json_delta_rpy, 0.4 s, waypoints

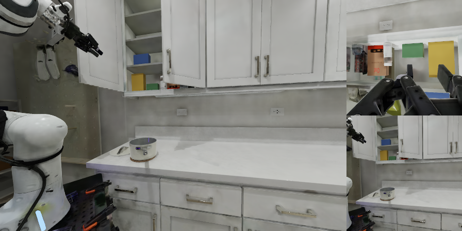R 210 176 682, 82 38 -42, -41 91 1, 37. Camera 153 -599 350, 61 79 -5, 79 -61 -2

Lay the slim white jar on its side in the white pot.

{"arm": {"position": {"x": 157.8, "y": 17.8, "z": -30.0}, "rotation": {"roll": 3.2, "pitch": -8.6, "yaw": -0.6}, "grip": 0.42}}
